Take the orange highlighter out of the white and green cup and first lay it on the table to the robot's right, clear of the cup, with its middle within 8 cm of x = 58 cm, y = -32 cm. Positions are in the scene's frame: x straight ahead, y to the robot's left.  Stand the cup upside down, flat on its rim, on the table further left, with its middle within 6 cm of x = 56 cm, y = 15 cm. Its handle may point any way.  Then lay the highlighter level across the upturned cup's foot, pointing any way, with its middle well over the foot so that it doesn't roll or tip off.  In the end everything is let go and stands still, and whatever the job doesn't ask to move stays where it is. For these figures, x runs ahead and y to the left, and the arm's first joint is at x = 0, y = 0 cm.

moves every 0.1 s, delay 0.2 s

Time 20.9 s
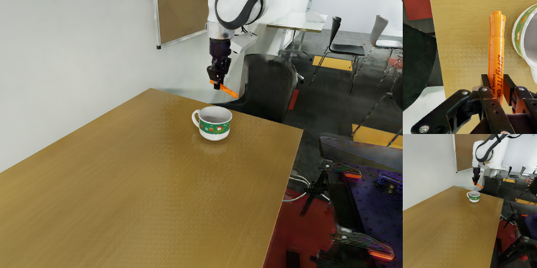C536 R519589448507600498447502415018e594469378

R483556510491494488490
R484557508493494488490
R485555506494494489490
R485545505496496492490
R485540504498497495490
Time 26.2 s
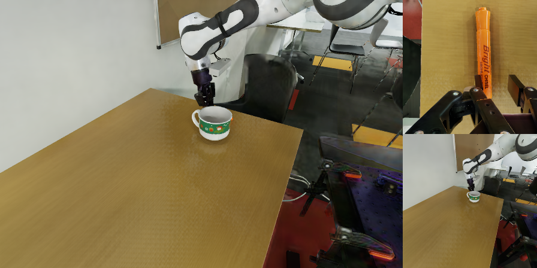C536 R510610451523596487456498410043e577504382

R477455459501506498500
R482476461501506497500
R488492468501505496500
R492501475501504497500
R495503485501504498500
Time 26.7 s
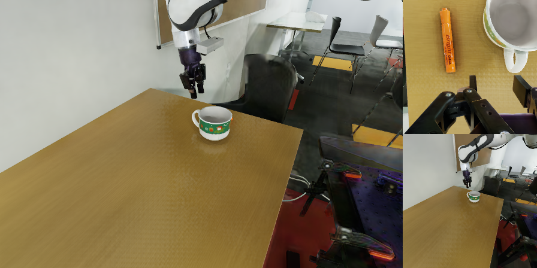C536 R499592439520597487451498413046e576491378

R495503489501504499500
R494503493502504499500
R493503493502503499500
R492503493502503499500
R491503493502503499500
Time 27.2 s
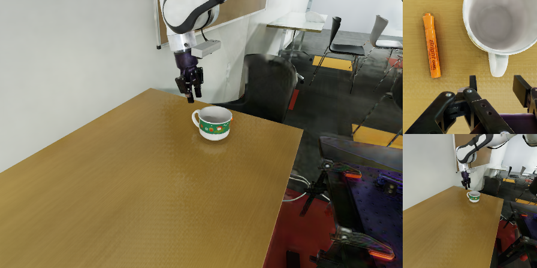C536 R497594434521597485450498414046e575490376

R491504493502503500500
R491504495502502500500
R494504497502502500500
R495502499502502499500
R496502500502503499500
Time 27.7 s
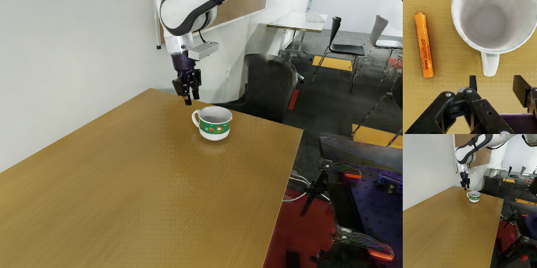C536 R495594431521597486449498414046e574490376

R497501500502503499500
R497501501502502499500
R497501501
R497501501
R498501502
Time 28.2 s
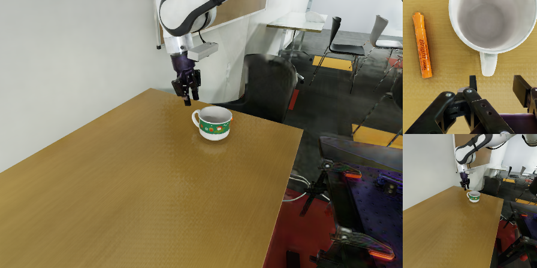C536 R495594431521597486448498414046e574490375

R499501503
R500501504
R499501504
R499500503
R499500502
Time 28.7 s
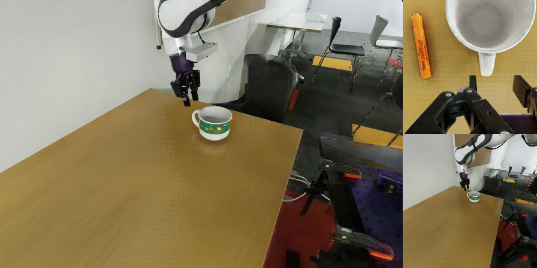C536 R495595431522597487448500415046e573490375

R499501501
hold
R499502500
R499502501
R499502501
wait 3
